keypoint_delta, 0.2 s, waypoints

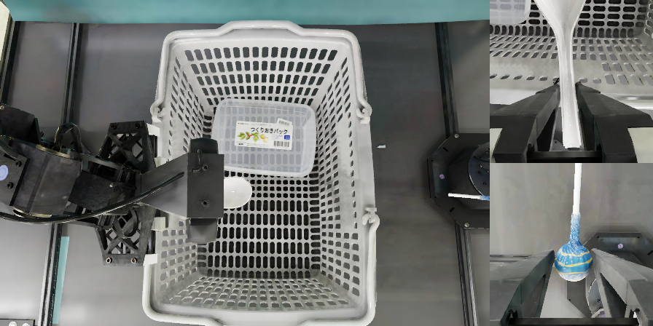R 333 498 69, -32 95 -2, 3 3 100, 24. L -119 476 70, 19 98 8, 1 8 -100, 11. Camera 795, -3 97 24, 100 3 0

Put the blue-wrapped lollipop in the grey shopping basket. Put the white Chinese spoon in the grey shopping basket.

R492504489506503529504501480 L538512500496499518496500496
